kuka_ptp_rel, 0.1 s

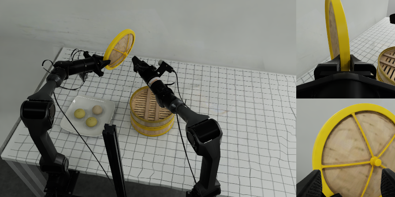R joints 36 100 -73 -4 -28 55, 436 43 338, 77 64 6, 44 -47 -76, 52. L joints 6 93 -72 -83 46 -73, 462 199 289, 72 -62 -30, -68 -71 -17, 14. Camera -411 -153 1137, 63 11 -77, 18 -98 0

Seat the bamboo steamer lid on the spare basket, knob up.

R: PTP_REL {A1 -0.07, A2 0.00, A3 0.09, A4 -0.25, A5 -0.11, A6 0.08}
R: GRIP(51.7)
L: PTP_REL {A1 -1.09, A2 -2.22, A3 1.09, A4 -0.28, A5 -0.04, A6 -5.46}
L: GRIP(0.0)
